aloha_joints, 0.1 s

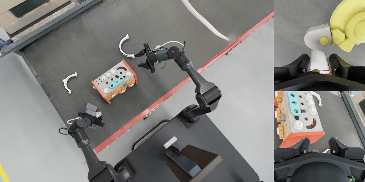R joints -6 96 -84 51 56 68, 442 -203 233, 59 57 -58, 80 -29 52, 39. L joints 2 101 -77 -21 63 70, 370 197 91, 14 -32 -94, 90 44 -2, 37. Camera 165 47 1021, 18 -15 -97, -64 -77 1
[0.041, 1.768, -1.345, -0.369, 1.091, 1.223, 0.43, -0.112, 1.669, -1.459, 0.887, 0.970, 1.194, 0.45]

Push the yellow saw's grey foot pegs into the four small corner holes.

[0.056, 1.730, -1.336, -0.449, 1.122, 1.039, 0.00, -0.077, 1.639, -1.468, 0.872, 0.967, 0.997, 0.46]
